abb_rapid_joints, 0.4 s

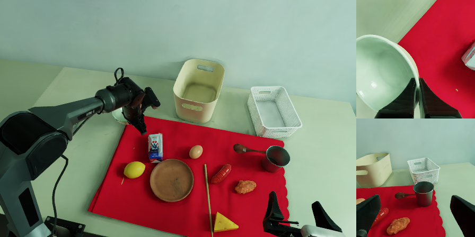R joints 1 0 1 1 14 5, 180 -298 186, 99 1 -17, -1 -99 -11, 100. L joints -21 116 -83 17 56 17, 412 197 89, 24 20 -95, -70 -65 -31, 4. Camera 5 -45 694, 59 11 -80, 18 -98 0
T_ROB_R: MoveAbsJ [1.4,0.1,1.3,0.8,14.3,5.1], vmax, fine, tool0;
T_ROB_R: g_MoveTo 99.8;
T_ROB_L: MoveAbsJ [-21.1,116.1,-83.3,17.2,55.7,16.9], vmax, fine, tool0;
T_ROB_L: g_MoveTo 4.5;

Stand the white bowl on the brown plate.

T_ROB_L: MoveAbsJ [-31.3,108.8,-77.2,18.1,57.2,7.5], vmax, fine, tool0;
T_ROB_L: g_MoveTo 0.0;
